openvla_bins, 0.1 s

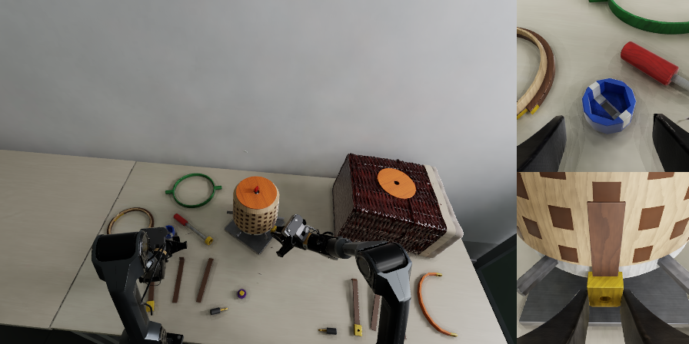R 65 219 1003, -73 -9 68, 59 -59 56, 22. L -337 239 1007, -13 -24 96, 99 -7 12, 64. Camera 962, 3 -66 -75

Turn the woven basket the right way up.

128 128 128 128 128 128 0 128 128 128 128 128 128 163
